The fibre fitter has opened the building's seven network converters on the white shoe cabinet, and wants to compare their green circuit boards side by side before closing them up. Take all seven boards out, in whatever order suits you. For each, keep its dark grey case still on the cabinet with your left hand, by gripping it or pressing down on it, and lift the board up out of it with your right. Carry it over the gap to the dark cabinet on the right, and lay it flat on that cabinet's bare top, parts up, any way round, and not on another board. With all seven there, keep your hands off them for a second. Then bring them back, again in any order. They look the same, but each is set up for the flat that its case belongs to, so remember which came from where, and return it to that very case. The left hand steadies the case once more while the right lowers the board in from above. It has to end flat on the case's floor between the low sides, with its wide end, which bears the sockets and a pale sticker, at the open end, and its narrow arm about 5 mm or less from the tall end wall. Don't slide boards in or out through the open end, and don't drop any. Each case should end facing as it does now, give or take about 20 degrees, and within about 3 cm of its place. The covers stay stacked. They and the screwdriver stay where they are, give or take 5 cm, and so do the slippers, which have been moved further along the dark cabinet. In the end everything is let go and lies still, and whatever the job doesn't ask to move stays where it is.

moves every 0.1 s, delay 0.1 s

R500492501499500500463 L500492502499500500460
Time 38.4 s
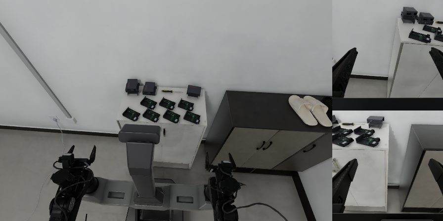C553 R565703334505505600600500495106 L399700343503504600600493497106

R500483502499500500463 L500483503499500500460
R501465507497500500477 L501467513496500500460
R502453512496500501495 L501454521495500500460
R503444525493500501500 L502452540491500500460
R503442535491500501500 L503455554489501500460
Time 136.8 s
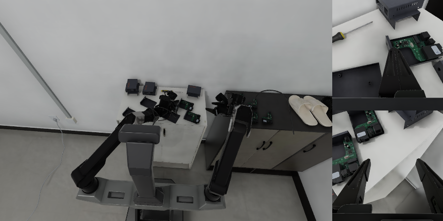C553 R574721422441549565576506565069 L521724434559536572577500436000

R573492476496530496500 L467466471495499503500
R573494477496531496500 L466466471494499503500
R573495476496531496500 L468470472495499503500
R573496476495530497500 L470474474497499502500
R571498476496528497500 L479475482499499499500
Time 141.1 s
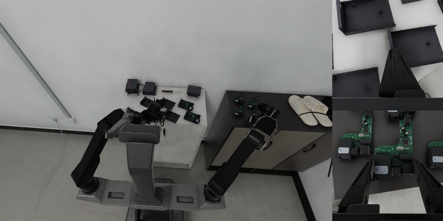C553 R636724404515565575598500479058 L500729415550559563579500438000

R437485503501482499490 L499504499
R431485502501479499490 L499503500
R428487503502477499490 L499503500
R428490502502477499490 L499502500
R427493501501477499490 L499502500
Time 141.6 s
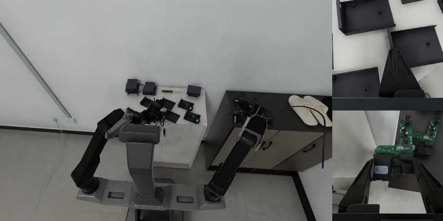C553 R605720405490565576599500513058 L500729415550559563579500438000

R427493501501476500490 L499502500
R426494502501476500490 L499502500
R427496502501476500490 L499502500
R426497501501476500490 L499502500
R427498500500476500490 L499502500
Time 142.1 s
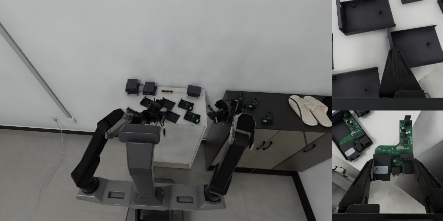C553 R570719405461564566586500550058 L500729415550559563579500438000

R426499500501476500490 L499502500
R426500502501476500490 L499502500
R429503501500478500490
R432504501500479500490
R445505500500484500490
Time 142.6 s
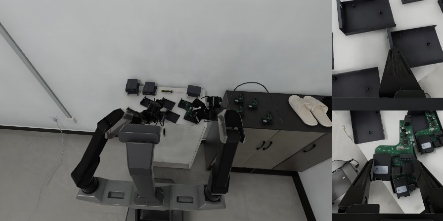C553 R536719405440564547561499579058 L500729415550559563579500438000

R457505501500488500490
R471511501500493500490
R481517503500496500490
R488520503
R493520502
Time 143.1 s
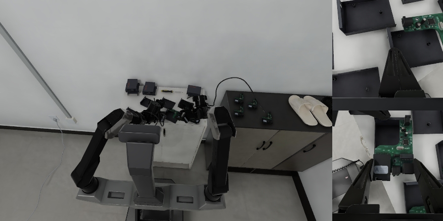C553 R519723405433564538548499587058 L500729415550559563579500438000

R497512501
R499505500
hold
hold
hold
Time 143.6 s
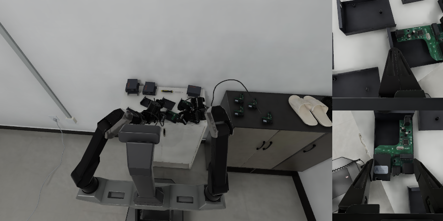C553 R518728406433565537548500588058 L500729415550559563579500438000

R499503501
R498507501
R497509502
R495510502
R495509502
R494508502
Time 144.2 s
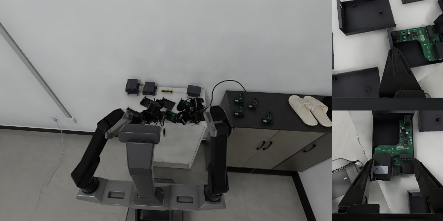C553 R516730407433564537548499588058 L500729415550559563579500438000

R497505502
R498502501
hold
hold
R500501500500500500514
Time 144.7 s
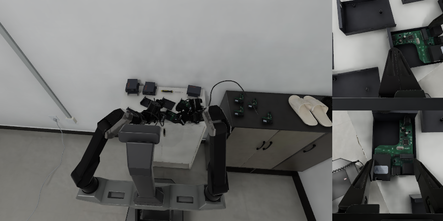C553 R515732407433564537548499588058 L500729415550559563579500438000

R500501500500500500512
R500501500500500500508
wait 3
R501492500502500500500
R501485501504500501500
R505476499501500500500 L502496502
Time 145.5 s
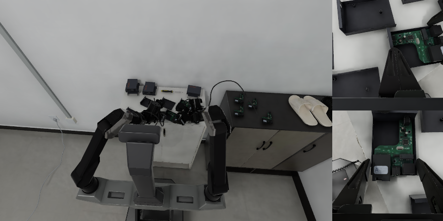C553 R515732407433564538548499588069 L500729415550559563579500438000

R510469496498500500500 L503491504501500499500
R517473502500503500500 L503477505503500497500
R524481508502506500500 L503465504505500495500
R540488513502512500500 L503457505506500493500
R553490517501516500500 L505452507508500492500
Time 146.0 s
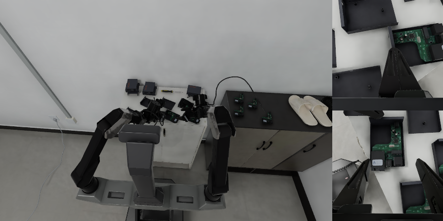C553 R522722408435564540552500585069 L499728415549561563579500438000

R566491520502521501500 L503455516508499492500
R573492523502524501500 L501464524506499494500
R576494523502526500500 L497468538507498494500
R576496523502526500500 L494471546507497494500
R575497522502526500500 L493474548507497494500
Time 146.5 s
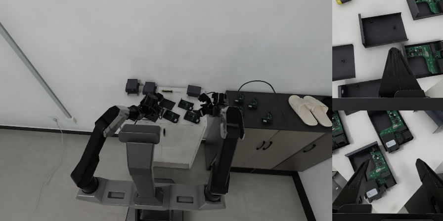C553 R553719418454563563580500560069 L496722424549558565580500440000

R575499522502527500500 L493475547508497494500
R574501522502526500500 L497475535507498495500
R574502522501525500500 L500475524507499495500
R575503522501525501500 L505472513507500495500
R575505522501525501500 L507471506506501495500
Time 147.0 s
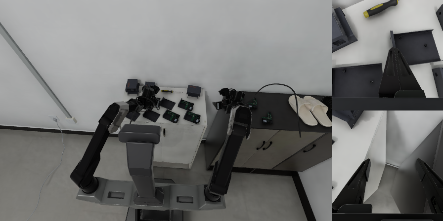C553 R589717430486560579598499518069 L491723440546556569583500444000

R573508520500524500500 L508471503506501496500
R571509520500523501500 L507471503506501496500
R559510517500518501500 L507472503506501495500
R549512513500513500500 L507472503506500495500
R532516509499508501500 L505478502505500497500
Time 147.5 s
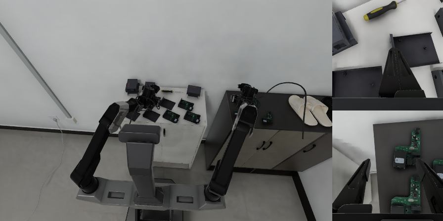C553 R621718441516558580598500480069 L492722441547555569582500443000

R521518507499505501500 L504484501503501498500
R511521505 L503492500
R505522504 L501498500
R503514501
R501506500
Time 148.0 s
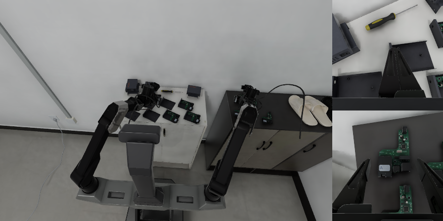C553 R628726444520559578597500475069 L492717442549551571582500443000

R501502499
hold
hold
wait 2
R502507502
R503514504
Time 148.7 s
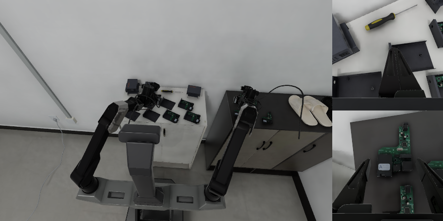C553 R628727444520559578597500474069 L493717441549551571582500443000

R503518504
R502522504
R501513503
R501506501
hold
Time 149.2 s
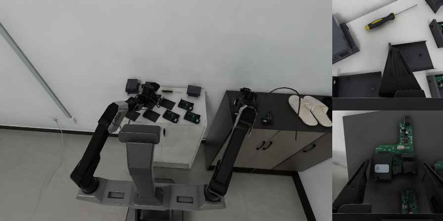C553 R629733445521559578597500474069 L493717441549551571582500443000

hold
hold
R500499501501500499476 L500507500
R500499501501500499476 L500514499499500501500
R499500500500500500486 L500524499497500502500
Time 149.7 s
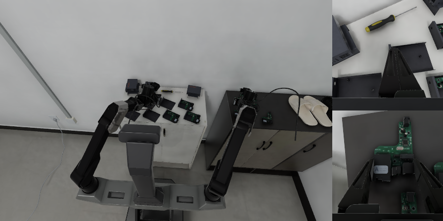C553 R629734446521558578597500474059 L493716442549550571582500443000

R499501500499500500487 L500533498496500503500
R500500500500500500487 L500532498496500503500
L499526497496500503500
R500492500 L499517498498499502500
R499485499 L499514499498499502500
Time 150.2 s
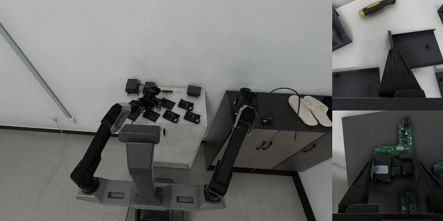C553 R629734446521559578597500474058 L493728441548555568582500443000

R497474496 L500508499
R496463494501499499490 L499505500
R485464489502496499490 L499506499
R476468485503493499490 L499506499
R458474479501488500490 L499506499
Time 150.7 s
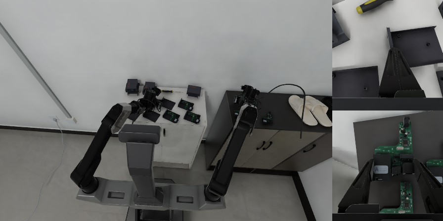C553 R626724442519560578597500476058 L493729441548556568582500443000

R444473477501483499490 L499505500
R433472479502479499490 L499505500
R429474482503477499490 L499506499
R427480485502476500490 L499505499
R426486487502475500490 L499503500
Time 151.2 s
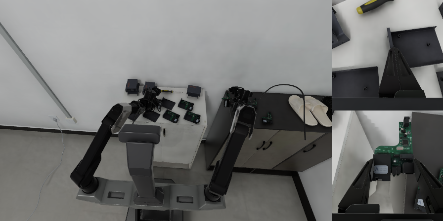C553 R597717431492560580600500510058 L493729441548556568582500443000

R425490489501474500490 L500503500
R424494491500474500490 L499502500
R424496493501474500490 L499502499
R424498494501473500490 L499502499
R424501496500474500490 L499502499
